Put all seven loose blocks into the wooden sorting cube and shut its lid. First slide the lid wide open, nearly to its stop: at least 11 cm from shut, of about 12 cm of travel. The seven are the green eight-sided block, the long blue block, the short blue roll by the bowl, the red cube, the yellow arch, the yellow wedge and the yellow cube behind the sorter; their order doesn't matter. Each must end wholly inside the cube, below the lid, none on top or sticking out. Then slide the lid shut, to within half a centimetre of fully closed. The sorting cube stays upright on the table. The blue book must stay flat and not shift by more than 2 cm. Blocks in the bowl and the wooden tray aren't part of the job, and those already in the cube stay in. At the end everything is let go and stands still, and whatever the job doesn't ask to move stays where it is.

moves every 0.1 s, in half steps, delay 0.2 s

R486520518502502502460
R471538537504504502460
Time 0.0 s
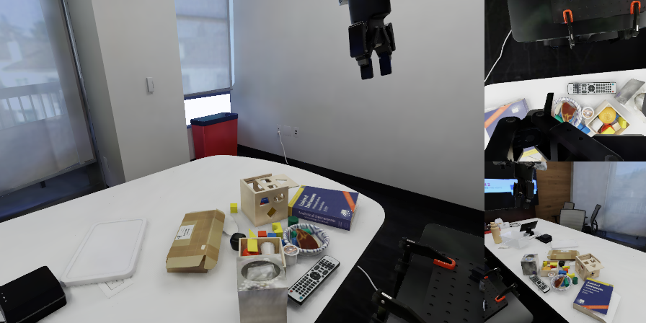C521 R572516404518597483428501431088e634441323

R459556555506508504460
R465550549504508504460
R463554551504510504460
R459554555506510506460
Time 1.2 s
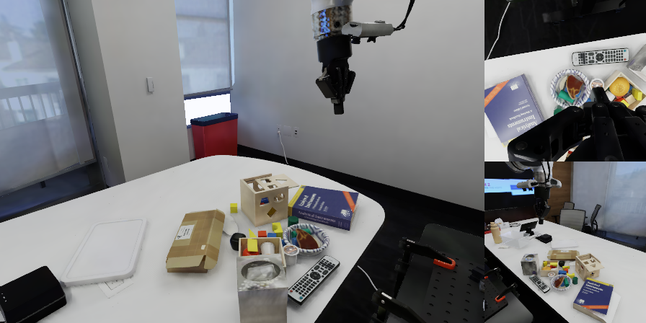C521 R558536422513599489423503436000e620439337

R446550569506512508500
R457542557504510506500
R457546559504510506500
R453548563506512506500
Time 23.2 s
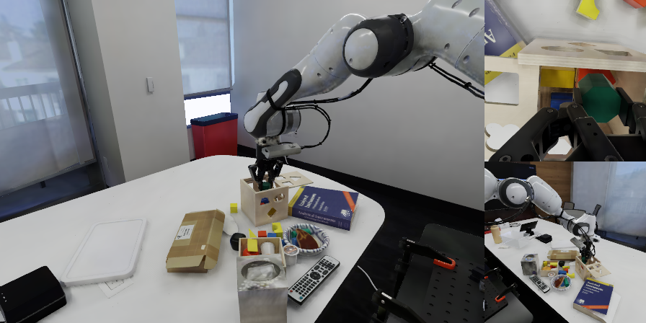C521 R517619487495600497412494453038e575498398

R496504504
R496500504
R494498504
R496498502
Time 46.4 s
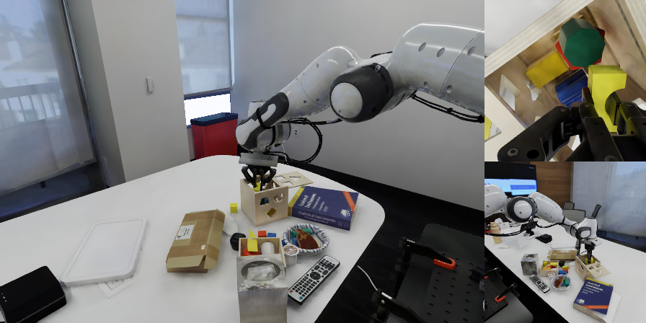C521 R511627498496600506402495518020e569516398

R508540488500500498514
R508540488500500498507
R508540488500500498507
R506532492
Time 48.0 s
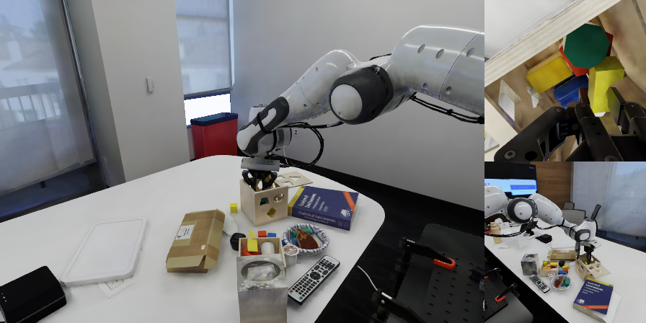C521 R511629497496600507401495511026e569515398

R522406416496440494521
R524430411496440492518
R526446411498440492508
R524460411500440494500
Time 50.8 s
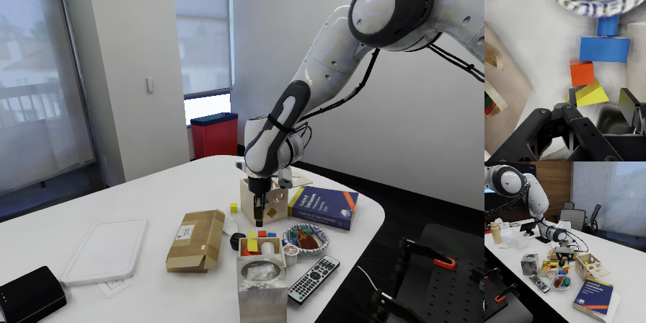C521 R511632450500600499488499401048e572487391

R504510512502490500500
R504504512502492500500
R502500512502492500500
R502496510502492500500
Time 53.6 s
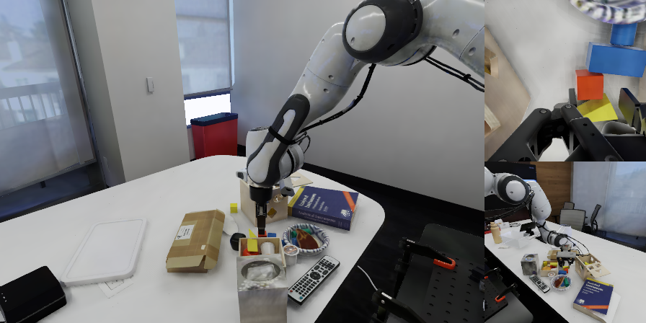C521 R512641451500600499495499400048e571494394

R498528510
R498522510
R500522510
R502514508
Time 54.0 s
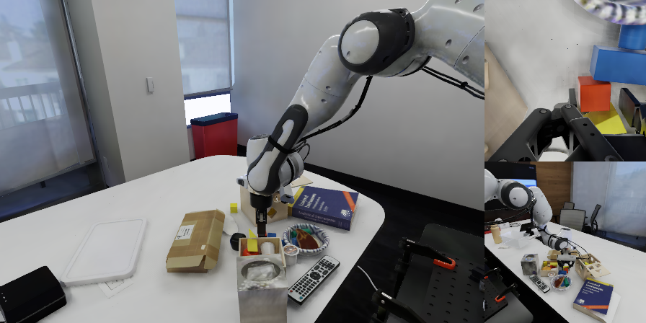C521 R512647452500600498495498400048e570498395

R504508506
R504504504502500498460
R504502504502500498460
R504502504502500498460
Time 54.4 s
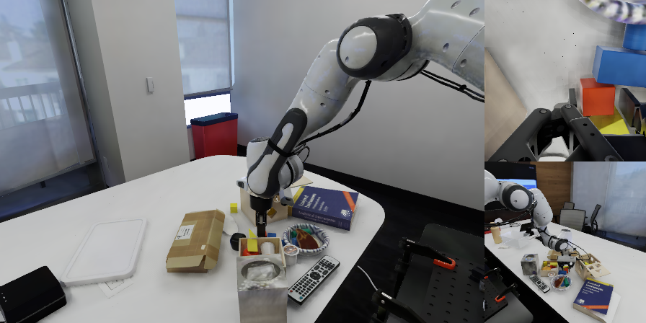C521 R512649452500600498495498400046e570500396

R504502504502500498466
R504502504502500498470
R504502504502500498470
R502502504502500498470
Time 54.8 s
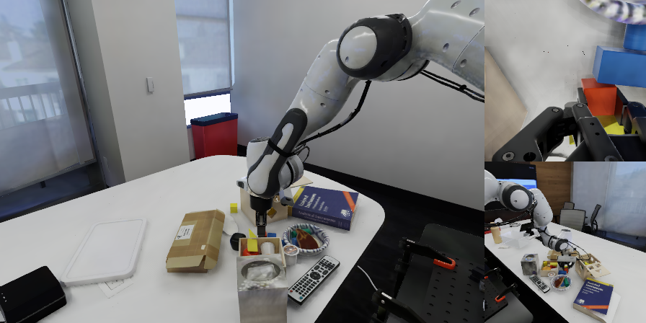C521 R512649452500600499496499400030e570500396

hold
hold
hold
hold
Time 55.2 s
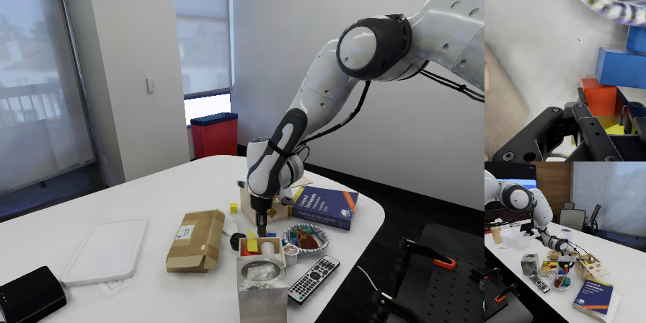C521 R512649453500600499496499400030e570500396

R504462494
R506424490
R508390490
R512362486
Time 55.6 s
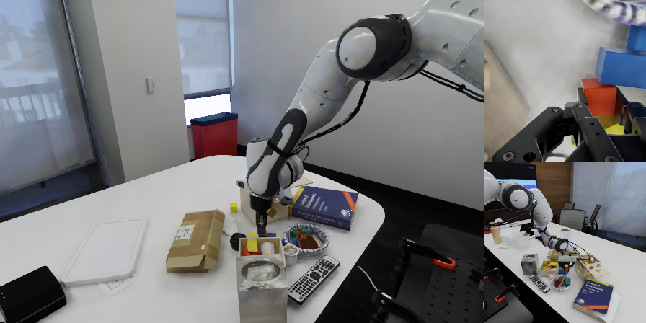C521 R512648453500600500496500400030e570499395

R518352482498500498490
R522350480496498496490
R526354485494496496490
R528362491492496494490
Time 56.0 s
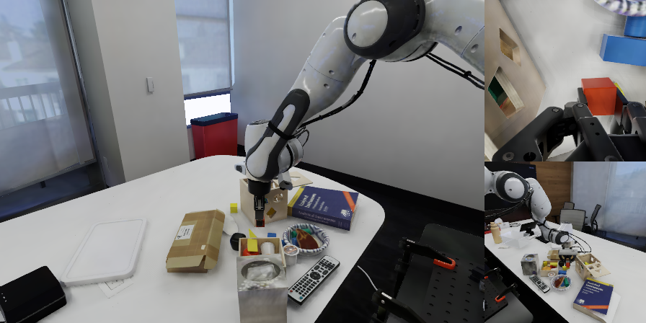C521 R510633456499600503496503400030e572490393

R534370515492492496490
R535378537494488496490
R535408555494486496490
R531434567494486496490
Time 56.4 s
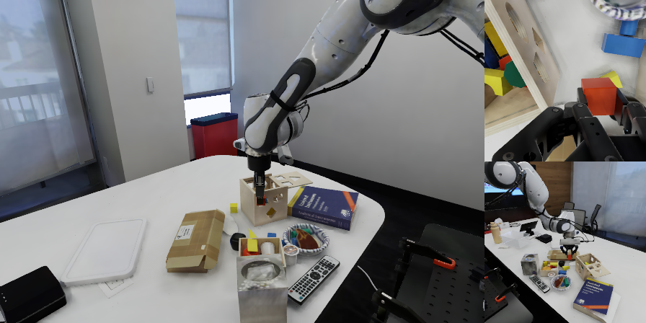C521 R512614460501600504499504400030e576479389

R524458571494486496490
R518480574494486496490
R514498580494486496490
R510510584494486496490
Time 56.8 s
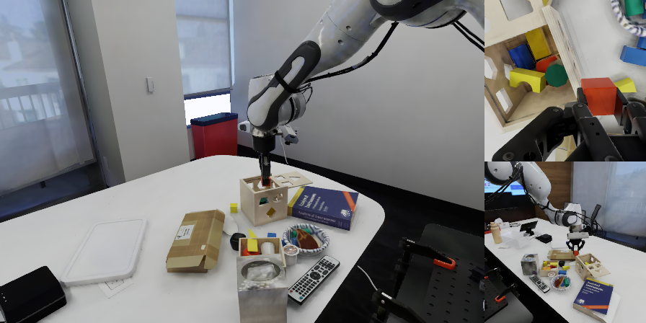C521 R516604472502600505505505400030e580477391

R508532582494488498490
R506546578496490498490
R504554572496490498490
R501546556496492498490
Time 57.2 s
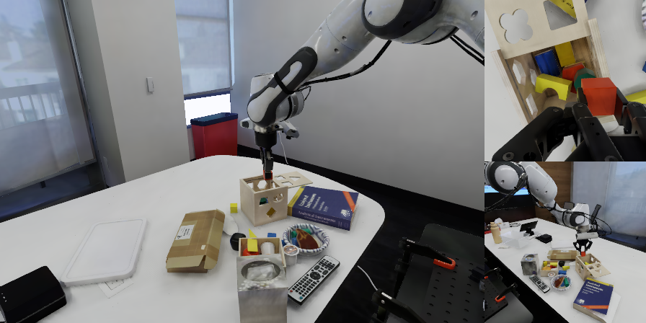C521 R519605485503600505511505401030e580485396

R499542540494494498490
R499538526494496498490
R502532518
R504528514
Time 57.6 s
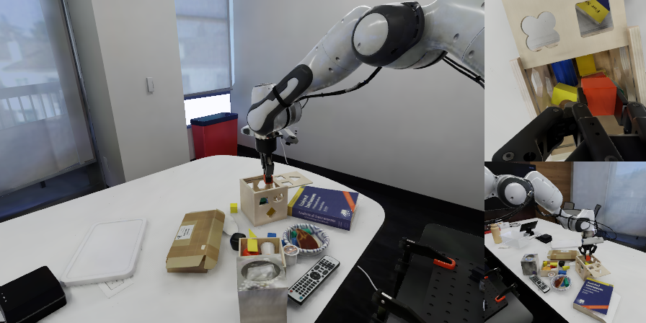C521 R520614493504600506514505401030e579496400

R504522512
R506516508
R506512508
R506510506
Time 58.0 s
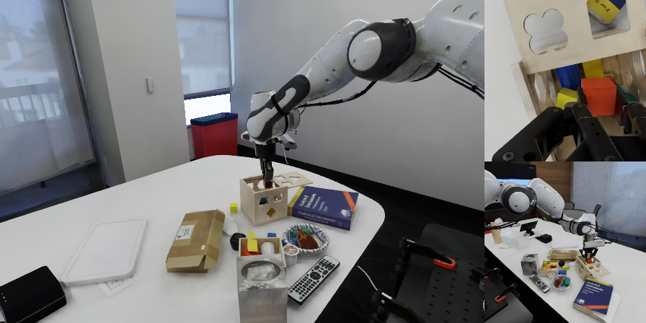C521 R519619495504600506514505401030e578502402

R506510506
R506508504
R506504502
R506498500
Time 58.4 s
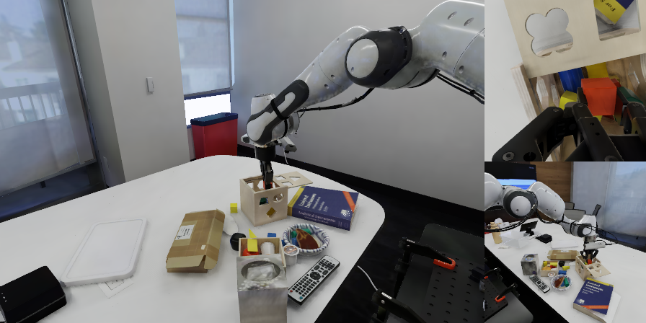C521 R519622496504600506514505401030e578505402

R508494500
R508492498
R508492498
R508492496
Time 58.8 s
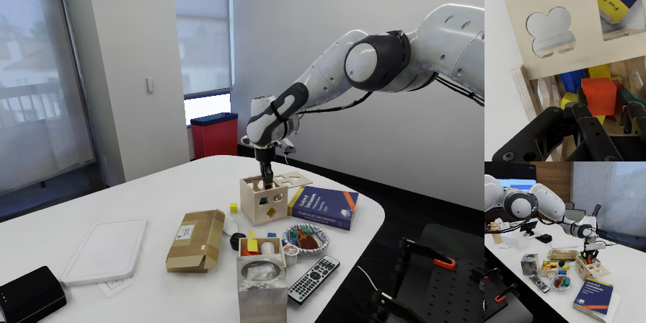C521 R519623496504600506514505401030e578507403

R508492496
R508492496
R508492496
R508492496
R504492496
R502494496
R498498496
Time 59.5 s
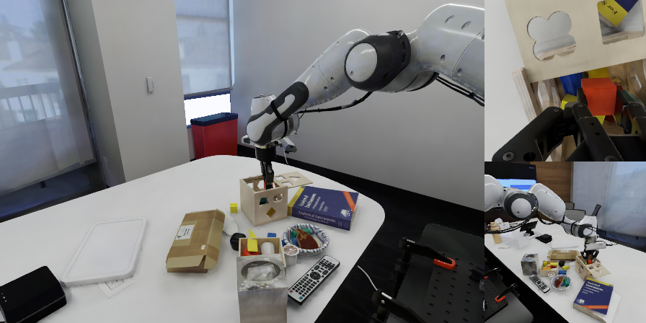C521 R520622497505600505515504401030e578507403

R496500494
R494500494
R494500494
R494500494
R494500494
R494500494
R494500494
R496500496
hold
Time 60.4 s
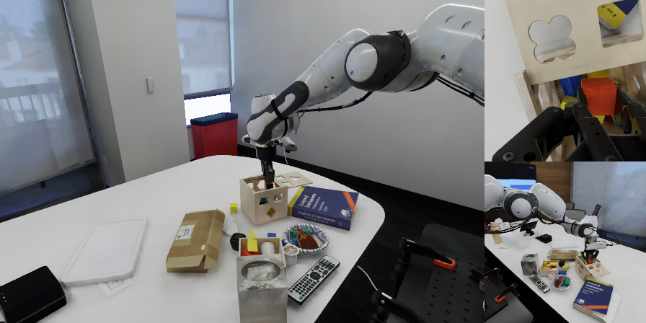C521 R521622496505600504515503401030e578507403

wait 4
R502516500500504498490
R504534504500508496490
R504544504500508496490
R502546506502508496490
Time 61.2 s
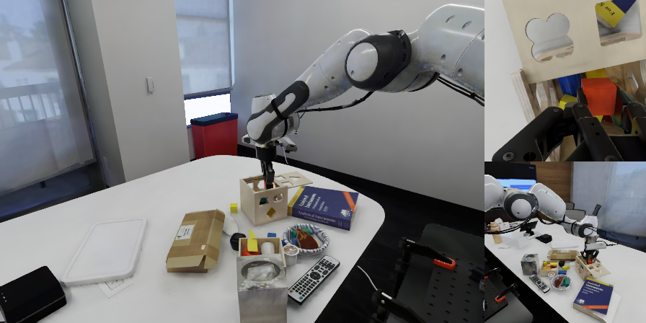C521 R521623496505600503515502401030e578508403

R500538506504506498490
R500530508504506498490
R498522510504504498490
R496518512506504498490
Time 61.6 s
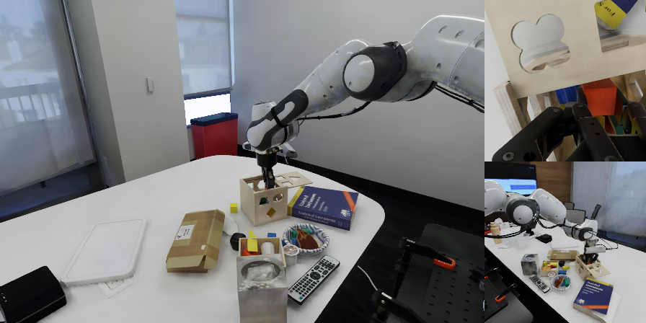C521 R521629495506600501513501401030e578512404

R498512508506504498490
R498506506504504498490
R498502506506504498514
R498502506506504498507
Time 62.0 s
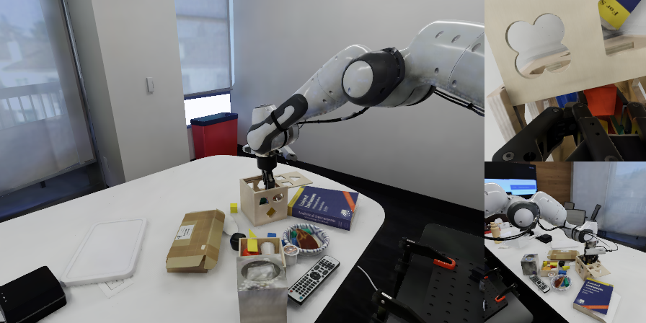C521 R521631495506600501513501401030e578515404

R498502506506504498507
R498502504504504498500
R500504504504504498500
R500502504504504498500
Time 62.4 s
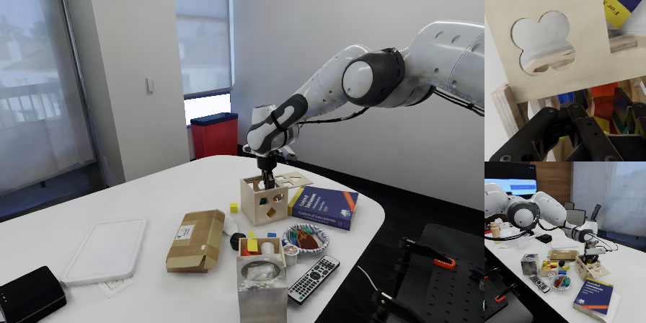C521 R521631496506600502513501401037e578515404

R500502504504504498500
R500502504504504498500
R500502504504504498500
R498502504504504498500
R496462492504512496500
R494420480502520496500
R491392464498532494500
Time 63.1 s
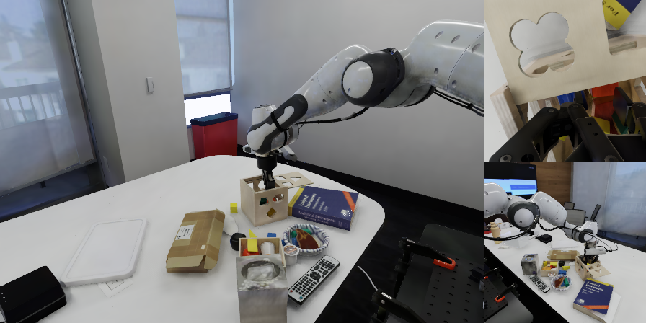C521 R521631496506600502512501401037e577514404

R495376448492540492500
R499390434488548490509
R502412428488552490509
R506440428488556490506
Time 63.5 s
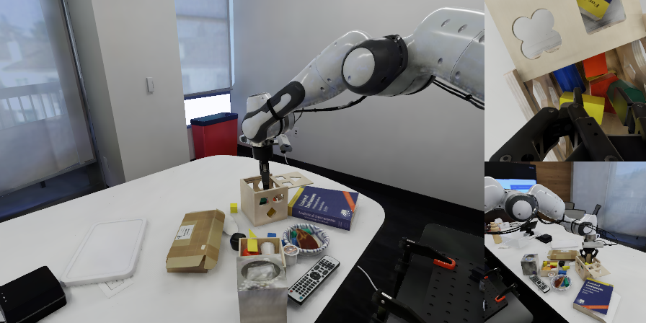C521 R518619494508600501497501400038e576508402

R506462428488556490500
R506476432486556490500
R503482434486556490500
R503486436488556492500
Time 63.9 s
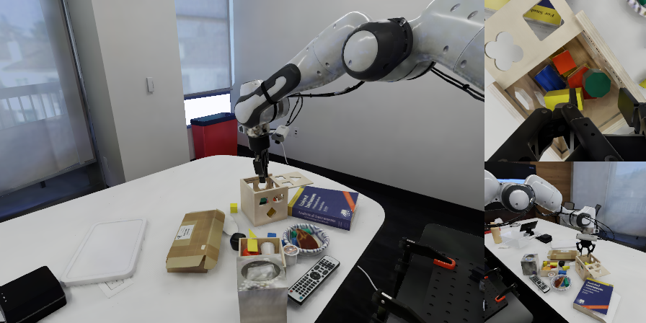C521 R516610486512599493470497405046e574501399

R501488440488556492500
R501490438488556492500
R501492436488556490500
R503494436488556490500
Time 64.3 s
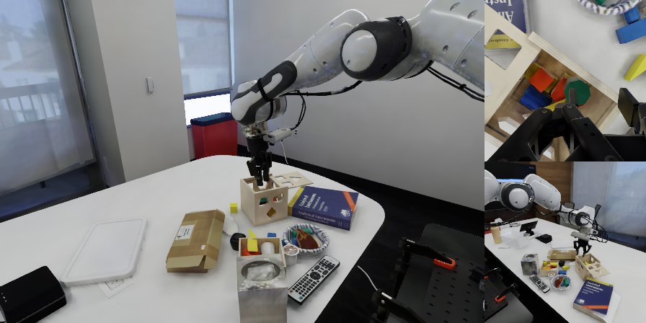C521 R515610478512598485445494417046e573500398

R503496434488558490500
R505500434488558490500
R507500434488558490500
R509504434488556490500
